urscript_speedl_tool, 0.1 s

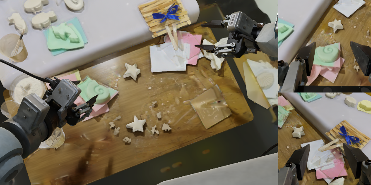R 155 737 373, -74 58 34, 31 -15 94, 54. L -125 748 235, 40 69 61, 79 9 -61, 54. Camera 920, 0 96 29, 100 0 0

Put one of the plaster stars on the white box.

speedl(in_tool([-0.009, -0.017, 0.028, 0.13, -0.12, -0.13]), a=5) # right
rq_move(120) # right
speedl(in_tool([-0.023, 0.050, 0.031, -0.10, -0.12, 0.06]), a=5) # left
rq_move(120) # left
